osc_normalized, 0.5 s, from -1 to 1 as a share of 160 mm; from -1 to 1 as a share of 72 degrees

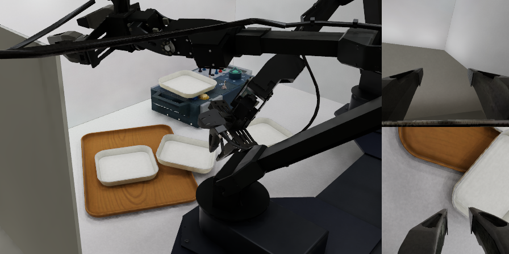R 203 94 83, 45 9 -89, 88 -21 43, 21. L 302 382 414, 96 27 -8, -28 94 -19, 68. Camera -327 742 604, 61 -64 -48, -72 -69 0

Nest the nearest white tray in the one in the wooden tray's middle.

[0.004, 0.000, 0.003, 0.000, 0.000, 0.000, 0.35, 0.000, 0.000, 0.000, 0.000, 0.000, 0.000, -1.00]
